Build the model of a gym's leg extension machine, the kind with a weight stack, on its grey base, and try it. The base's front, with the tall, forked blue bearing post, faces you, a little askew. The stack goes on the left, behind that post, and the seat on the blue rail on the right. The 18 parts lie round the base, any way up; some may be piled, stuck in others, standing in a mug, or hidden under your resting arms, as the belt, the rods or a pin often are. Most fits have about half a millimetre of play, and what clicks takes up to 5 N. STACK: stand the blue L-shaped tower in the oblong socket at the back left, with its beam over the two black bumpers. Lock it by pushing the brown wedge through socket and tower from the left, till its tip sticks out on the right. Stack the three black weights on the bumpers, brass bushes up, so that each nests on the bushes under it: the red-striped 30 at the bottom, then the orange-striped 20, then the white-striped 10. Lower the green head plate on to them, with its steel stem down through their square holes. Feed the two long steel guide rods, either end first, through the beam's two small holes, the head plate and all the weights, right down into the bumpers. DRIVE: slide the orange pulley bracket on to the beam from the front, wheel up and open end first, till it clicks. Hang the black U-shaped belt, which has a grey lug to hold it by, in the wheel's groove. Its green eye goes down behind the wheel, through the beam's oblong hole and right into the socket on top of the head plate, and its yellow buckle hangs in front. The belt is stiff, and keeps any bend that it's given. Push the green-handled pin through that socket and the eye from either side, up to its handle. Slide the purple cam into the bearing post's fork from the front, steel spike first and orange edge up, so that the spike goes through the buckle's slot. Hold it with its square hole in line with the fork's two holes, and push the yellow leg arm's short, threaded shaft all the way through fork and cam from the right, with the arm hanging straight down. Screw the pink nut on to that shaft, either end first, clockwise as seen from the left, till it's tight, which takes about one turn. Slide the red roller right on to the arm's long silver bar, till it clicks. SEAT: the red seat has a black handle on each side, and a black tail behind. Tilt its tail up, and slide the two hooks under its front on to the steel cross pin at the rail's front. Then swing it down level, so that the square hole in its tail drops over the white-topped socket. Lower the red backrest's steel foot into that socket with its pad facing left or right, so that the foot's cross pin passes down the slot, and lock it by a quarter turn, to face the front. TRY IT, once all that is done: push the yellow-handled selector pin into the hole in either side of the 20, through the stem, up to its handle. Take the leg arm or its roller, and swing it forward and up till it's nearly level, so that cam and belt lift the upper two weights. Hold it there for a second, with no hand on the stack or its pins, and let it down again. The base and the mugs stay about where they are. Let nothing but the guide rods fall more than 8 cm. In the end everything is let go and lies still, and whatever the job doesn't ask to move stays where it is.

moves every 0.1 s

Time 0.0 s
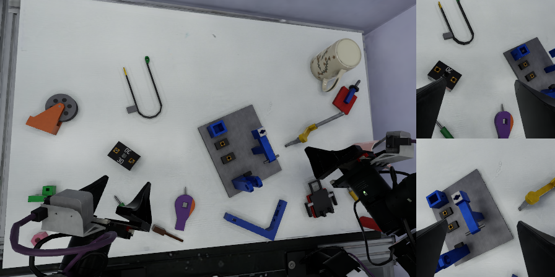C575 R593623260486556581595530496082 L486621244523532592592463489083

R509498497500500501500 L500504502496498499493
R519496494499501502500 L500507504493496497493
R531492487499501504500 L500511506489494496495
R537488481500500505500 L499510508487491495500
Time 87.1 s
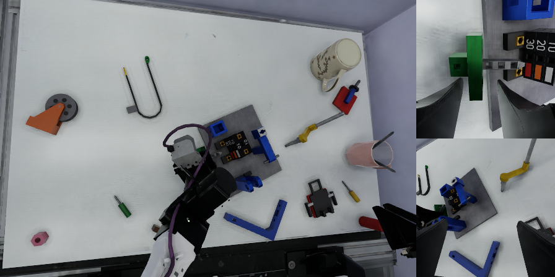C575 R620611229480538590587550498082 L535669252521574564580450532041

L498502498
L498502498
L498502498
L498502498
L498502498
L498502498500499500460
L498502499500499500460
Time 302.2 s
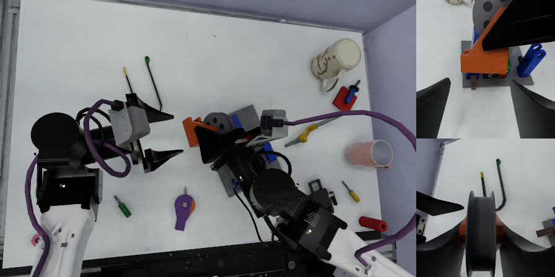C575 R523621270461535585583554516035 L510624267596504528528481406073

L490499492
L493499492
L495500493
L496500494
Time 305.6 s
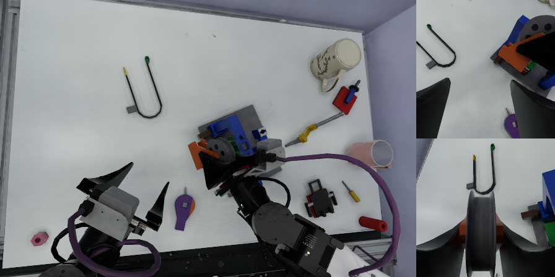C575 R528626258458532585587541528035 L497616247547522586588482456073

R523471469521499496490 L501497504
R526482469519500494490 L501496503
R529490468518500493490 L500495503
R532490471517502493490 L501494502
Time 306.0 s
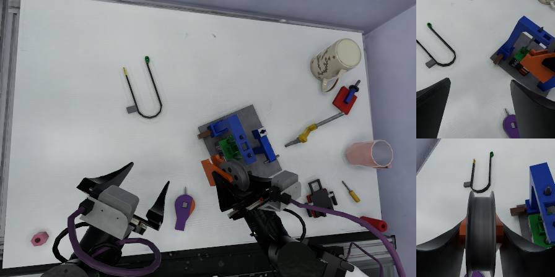C575 R535625248457521588588529537035 L497616248546522586588481458073

R535492473517503493490 L501494502
R538493475517504493490 L501494502
R540497478516505493490 L500494501
R541500480515506493490 L500496501
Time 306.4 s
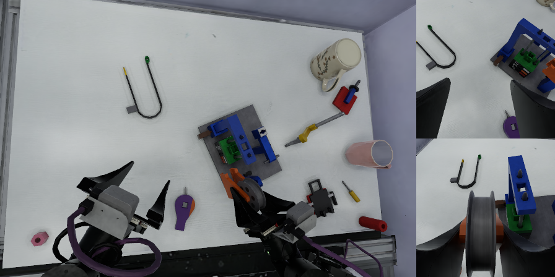C575 R546628240459512590591515539035 L497615248546521586588481457073

R529497487511506495490 L500497500
R526498491509506496490 L500498500
R524499494508507496490
R527505493506507495490
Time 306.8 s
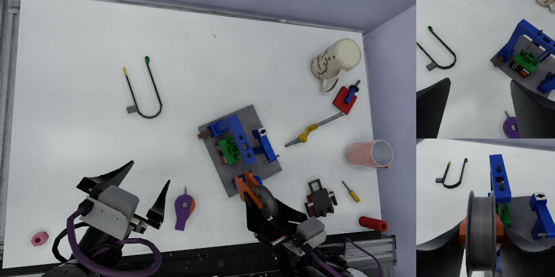C575 R554629237464506593593507536035 L497615248546520586588481457073

R523505493505506496490
R516501500504505498490
R511500506503504499490
R507501509502503499490
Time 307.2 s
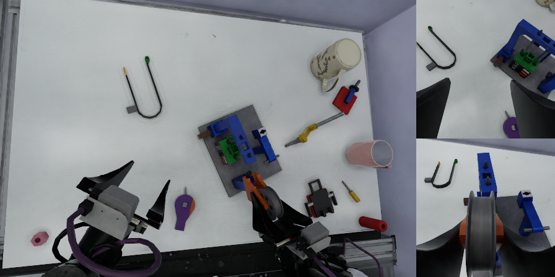C575 R558630237468503595595503532035 L497615248546520586588481457073

R505503507501502498490
R502505506
R498505505
R497504507
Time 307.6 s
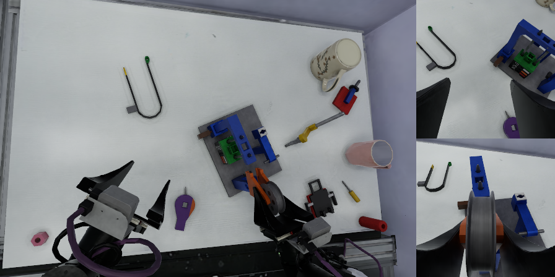C575 R560630240471503596596502529035 L497615248546520586588481457073

R495503508
R495500505
R494497502
R494495501
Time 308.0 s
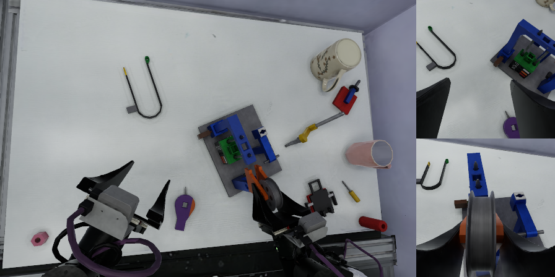C575 R559632241471504596596501529035 L497615248546520586588481457073

R495495500
R495495500
R495495500
R496495500
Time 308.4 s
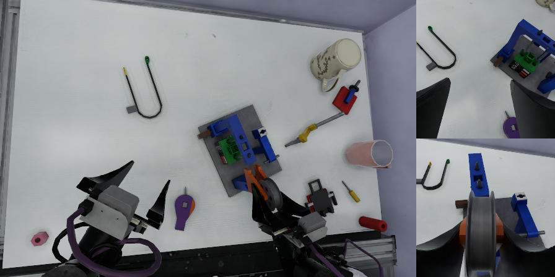C575 R559631241470504595595501530035 L497615248546520586588481457073

R496496501
R498497500
hold
hold
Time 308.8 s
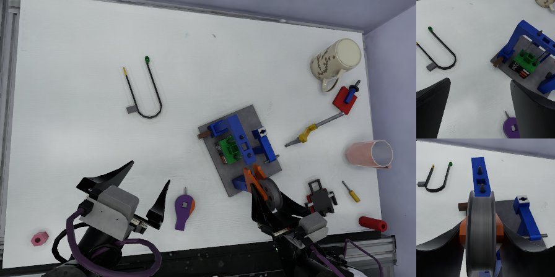C575 R558630241470503595595502530035 L497615248546520586588481457073

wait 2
R499501502
R498501504
R497500506
R497501507
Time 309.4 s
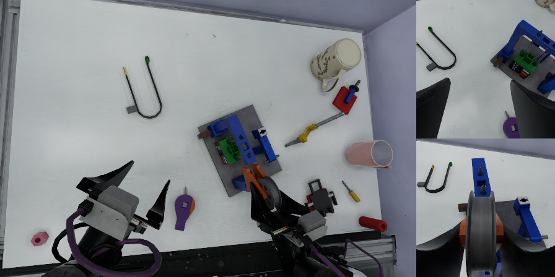C575 R558630242470503595595501530035 L497615248546520586588481457073

R498501506
R498499505
R499497503
R499495502
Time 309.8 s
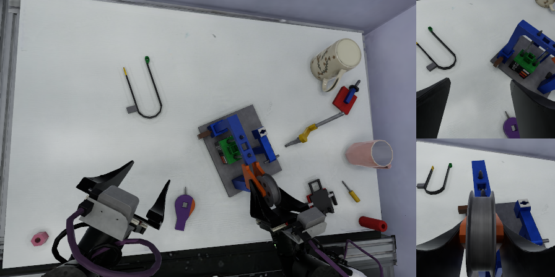C575 R557630244470503595595501530035 L497615248546520586588481457073

R500495502
R500495501
R500495501
R501495501
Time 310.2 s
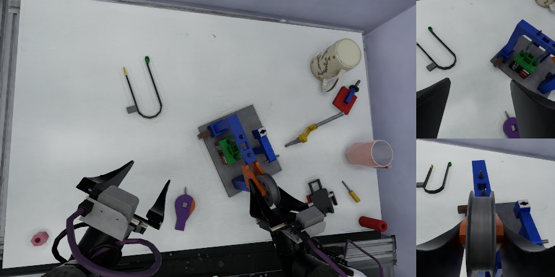C575 R557629244470504595595500530035 L497615248546520586588481457073

R501495501
R501495500
R501495500
R501495500
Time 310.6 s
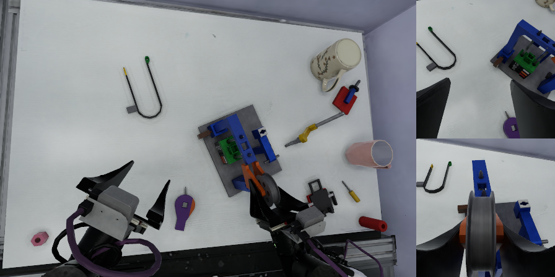C575 R557629244469505595595500531035 L497615248546520586588481457073

R501495501
R501496501
R500497501
R500497500
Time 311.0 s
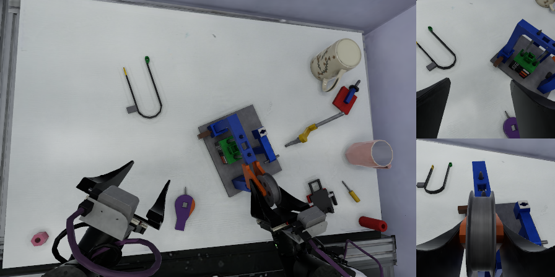C575 R557629244469504595595500531035 L497615248546520586588481457073

R500497500
R500498500
R500498500
R499498500
R499498500
R499498500
R499498500
R499498500
R501499501
R503499502
R505500503
R507501504
R506502503
R506502503
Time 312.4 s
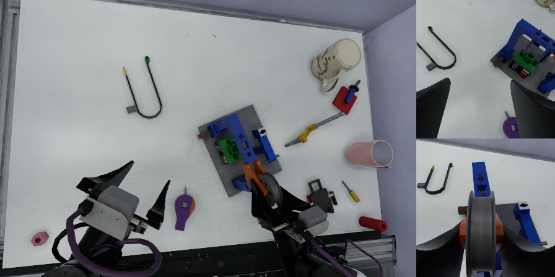C575 R557628244469504595595500531035 L497615248546520586588481457073

R506502503
R506502503
R506502503
R506502503
R506502503
R506502503
R506502503
R506502502
R506502502
R506503503
R506503503
R506502503499500500490
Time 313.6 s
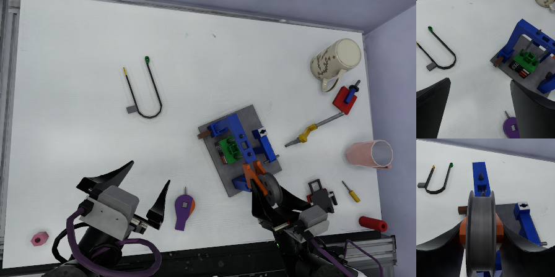C575 R557628244468505595595500532035 L497615248546520586588481457073

R506501504497499499490
R505500505496498498490
R504500506494498497490
R503500506493498497490
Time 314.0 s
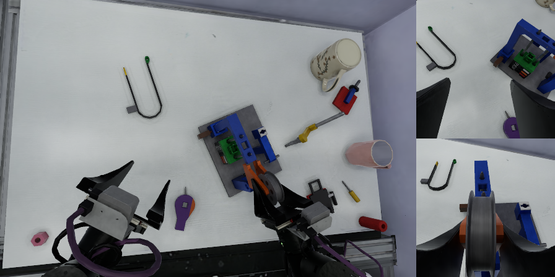C575 R557628245464508593593500536035 L497615248546520586588481457073

R503500507493499496490
R503500507493499497490
R503501507493499497490
R503501507493499497490
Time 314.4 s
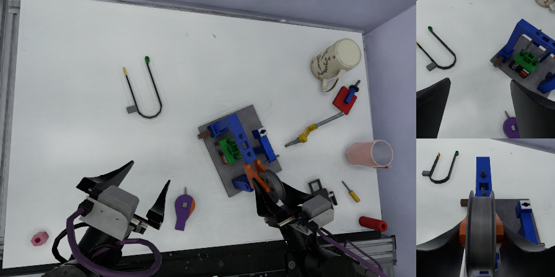C575 R558627245461515591592499540035 L497615248546520586588481457073

R503502507493499497490
R503503507494499497490
R503504507494499497490
R500504506495500498490
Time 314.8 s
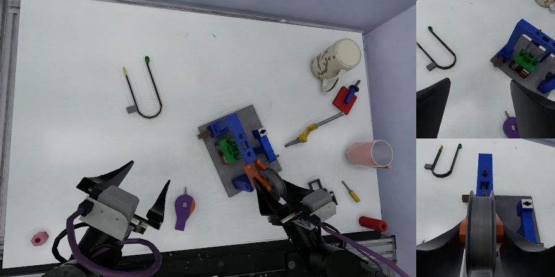C575 R558627246458521588590499543035 L497615248546520586588481457073

R498504505495500498490
R497504504496501498490
R495503503497501498490
R496501503
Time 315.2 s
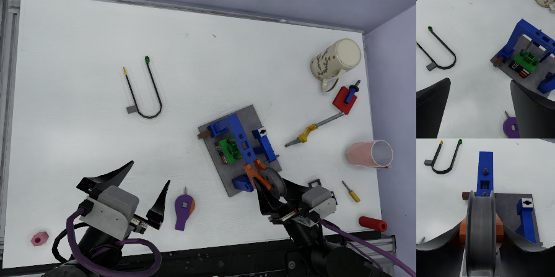C575 R557627246458524587590499544035 L497615248546520586588481457073

R497499504
R499500505
R501501506
R500503507
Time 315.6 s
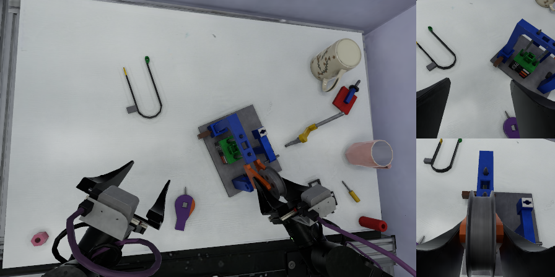C575 R557627246458526587590498544035 L497615248546520586588481457073

R498505508
R498505508
R498505508
R498505508
R498505508
R498505508
R498504508
R498504508
R498505508
R498505508
R498505508
R498505508
R498504508
R498505508
R499503502
R500502496500500500490
R501502496
R501503494502502501490
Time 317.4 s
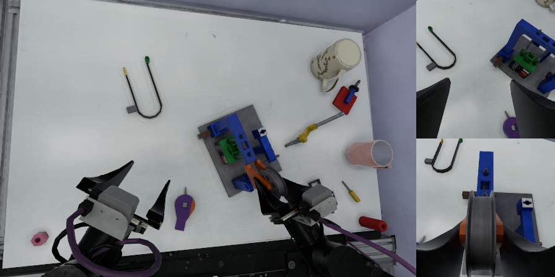C575 R558626246457525587590499544035 L497615248546520586588481457073

R502505492504503502490
R502510491507506503490
R503516491509508504490
R504518493506508502490
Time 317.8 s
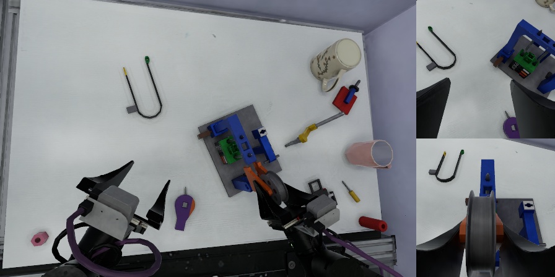C575 R557625244459516590591502541035 L497615248546520586588481457073

R505517495507509501490
R504517497508510501490
R504521496506508499490
R505523495505507498490
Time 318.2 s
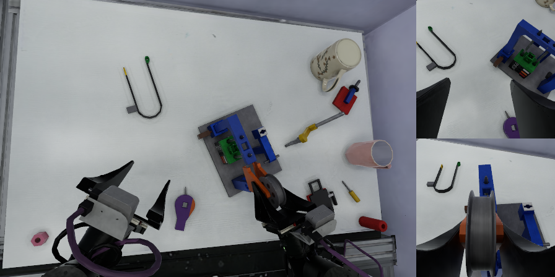C575 R557626243464507593593504535035 L497615248546520586588481457073

R506519496505507499490
R505517495504505498490
R504519496501504496490
R505518496499502495490
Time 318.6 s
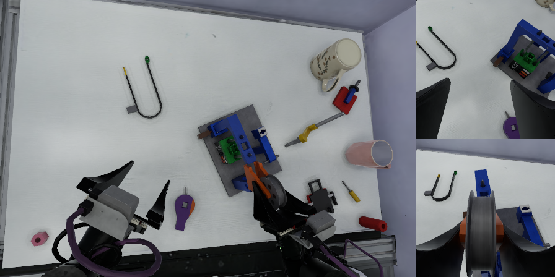C575 R557625243469500595595506531035 L497615248546520586588481457073

R504519496498501494490
R503522495498500493490
R503522495498500493490
R502522495498500493490
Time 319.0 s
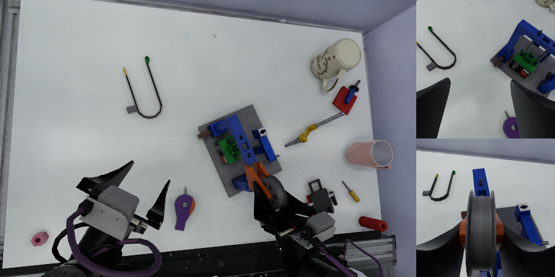C575 R558627243469501595595505531035 L497615248546520586588481457073

R501516497498500494490
R501508499499500497490
R501502500
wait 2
R500502500500502499490
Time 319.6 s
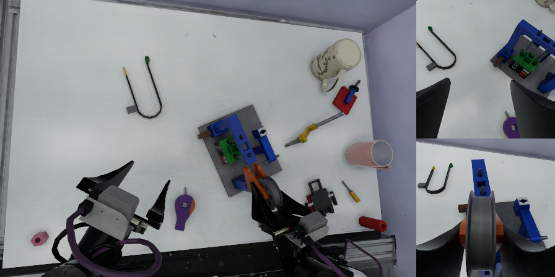C575 R558630242469503595595502530035 L497615248546520586588481457073

R499503501501505498490
R498504502501505498490
R497501503502505499490
R498496505502503501490
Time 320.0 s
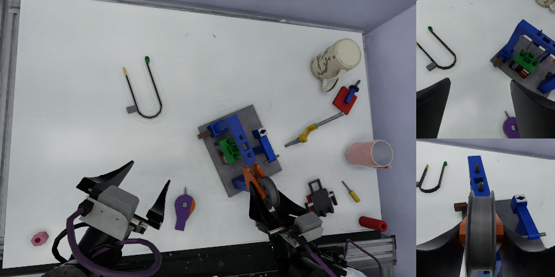C575 R558632242474502596596500526035 L497615248546520586588481457073

R497496507
R497496506
R497497505
R497497504
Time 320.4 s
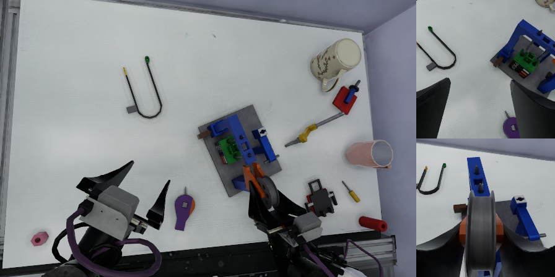C575 R558631243474501597597500526035 L497615248546520586588481457073

R497497504
R497497504
R497497504
R497497504
R497497503
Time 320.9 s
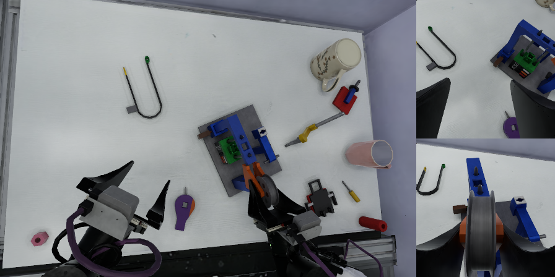C575 R558631243475501597597499525035 L497615248546520586588481457073

R498497501
R498497500
R499497500
R499497500
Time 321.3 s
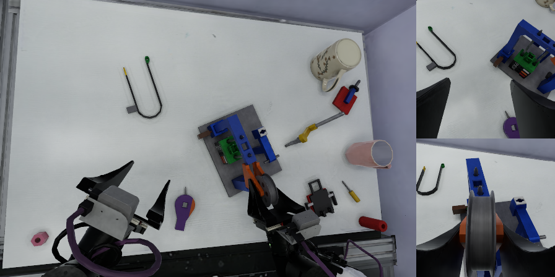C575 R557631244475502597597499525035 L497615248546520586588481457073

R499497499
R499497499
R500497500
R500497499
R500498499
R500498500
R500498500
R500498500
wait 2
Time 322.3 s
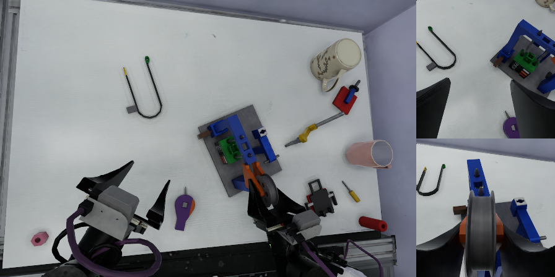C575 R557631244475502597597499525035 L497615248546520586588481457073

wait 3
R501500501
R503499502
R503497502
R504496502
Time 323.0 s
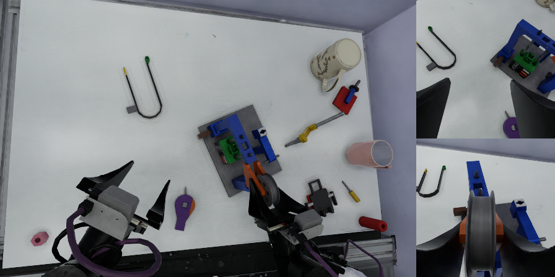C575 R558630244475501597597500525035 L497615248546520586588481457073

R503496501
R502496502
R502496502
R502494502
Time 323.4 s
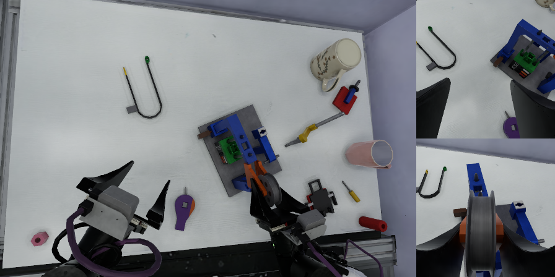C575 R558629244474501596596500526035 L497615248546520586588481457073

R503495502
R502495502
R502495502
R502496502
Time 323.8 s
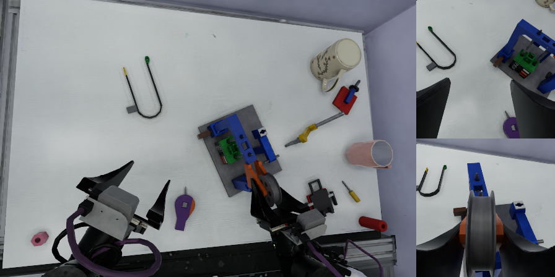C575 R558629244473502596596499527035 L497615248546520586588481457073

R502496502
R502496502
R502496502
R502496501
R502496501
R502496501
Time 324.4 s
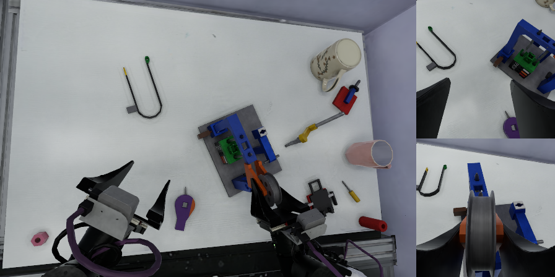C575 R558629244473503596596498527035 L497615248546520586588481457073

R502496501
R501496501
R501496501
R501496501
R501496501
R501497501
R501497501
R501497501
R502496502500500502490
R503496502499498503490
R504496503498497503490
R505496503498496504490
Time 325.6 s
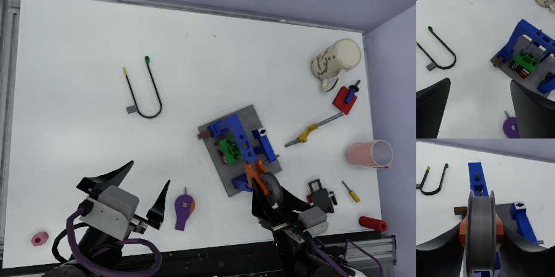C575 R558628244471504595596499529035 L497615248546520586588481457073

R505496503497497504490
R504495503497497503490
R504495504497497502490
R503495504497497501490
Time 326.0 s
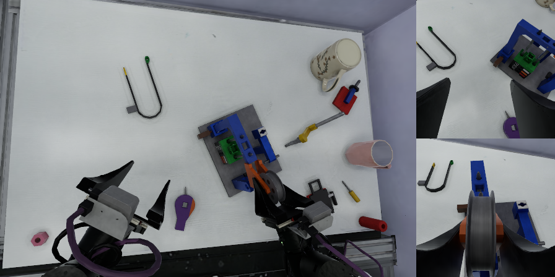C575 R559628245466507594594502534035 L497615248546520586588481457073

R503495504497498501490
R502495504497498500490
R502495504497498500490
R502495505496498499490
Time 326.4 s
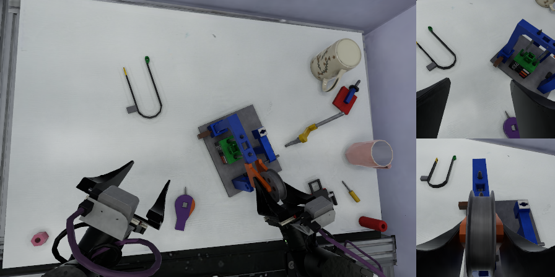C575 R559628246463512592593502537035 L497615248546520586588481457073

R502495505496499499490
R501495505496499499490
R501496505496499499490
R501496505496499499490
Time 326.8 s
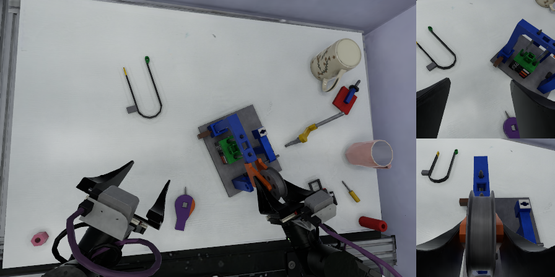C575 R558628246461517590592501540035 L497615248546520586588481457073

R500497505496499499490
R500497505496499499490
R499498506496500499490
R498498506496500499490
